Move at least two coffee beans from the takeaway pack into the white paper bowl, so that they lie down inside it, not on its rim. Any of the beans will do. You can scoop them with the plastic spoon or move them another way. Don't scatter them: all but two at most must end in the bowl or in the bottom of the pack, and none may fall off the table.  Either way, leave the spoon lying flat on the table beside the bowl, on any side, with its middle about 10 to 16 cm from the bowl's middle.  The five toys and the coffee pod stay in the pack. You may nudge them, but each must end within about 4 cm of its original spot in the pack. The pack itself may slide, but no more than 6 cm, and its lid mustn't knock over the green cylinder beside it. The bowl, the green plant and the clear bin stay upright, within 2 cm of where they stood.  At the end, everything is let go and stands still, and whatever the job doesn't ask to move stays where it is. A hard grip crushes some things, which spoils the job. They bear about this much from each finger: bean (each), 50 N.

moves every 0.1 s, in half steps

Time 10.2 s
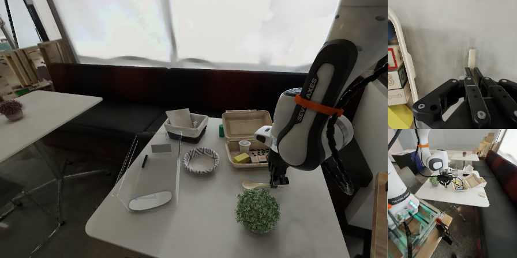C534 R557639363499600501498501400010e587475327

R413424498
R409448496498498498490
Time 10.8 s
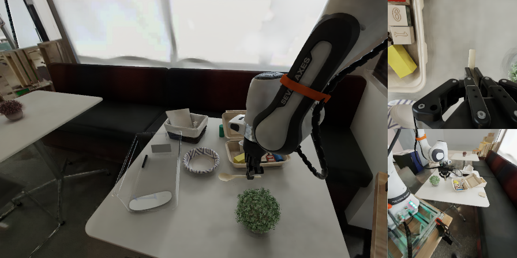C534 R535630364497600501504501400010e586472320

R407512514499498492490
R415516513499500492490
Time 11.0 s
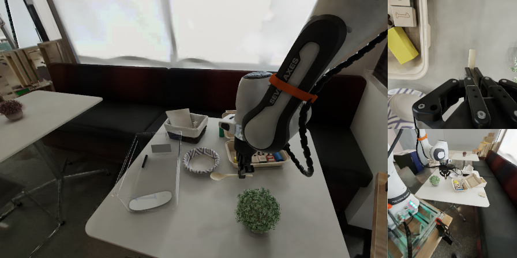C534 R530630365497600500505501400010e584474321

R425532510499500492490
R439542508499500492490
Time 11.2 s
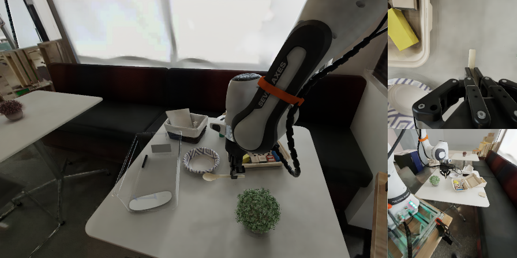C534 R523631366497600500507501400010e580477322

R453548508499500492490
R468538504499502492490
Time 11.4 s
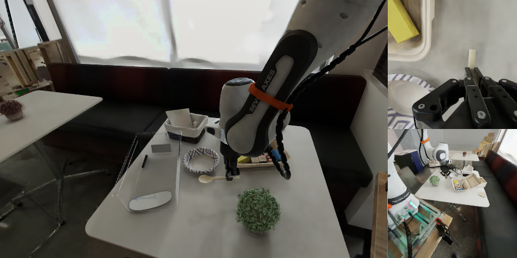C534 R519635367497600500508500400010e576480323

R480536501499502494490
R486532498499504494490
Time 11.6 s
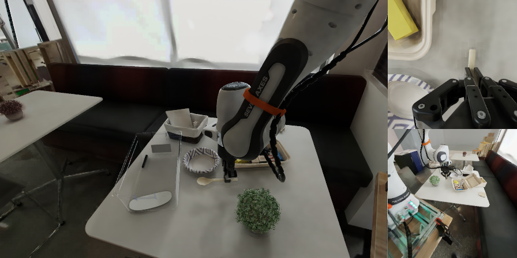C534 R518638368498600500508500400010e574482324

R489528495499504496490
R490524497
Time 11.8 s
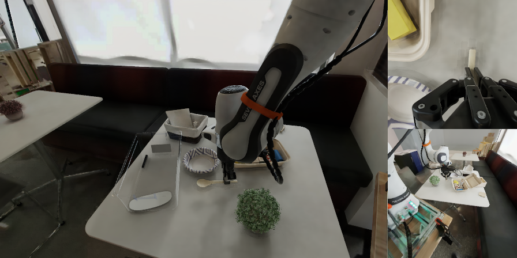C534 R518640368499600499508500400010e573484325

R490522497
R490520499
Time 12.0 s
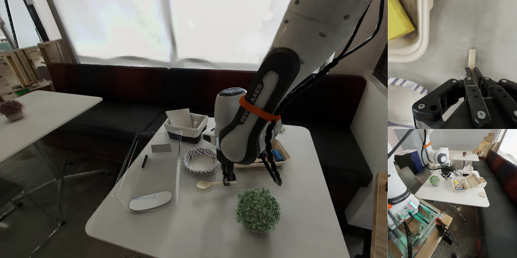C534 R518641368499600499508499400010e572485326

R492520499
R492516499
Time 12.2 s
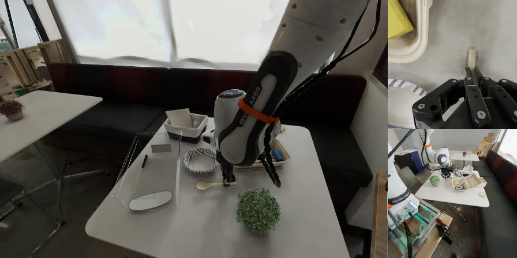C534 R518643368499600499509499400010e571486326

R494514499502504498516
R494510499502504498516
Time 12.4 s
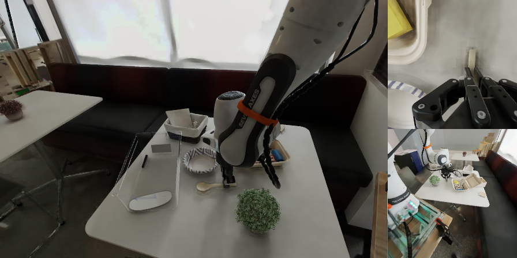C534 R518644367500600499509499400014e571486326

R494506499502504498516
R494504499502504500506
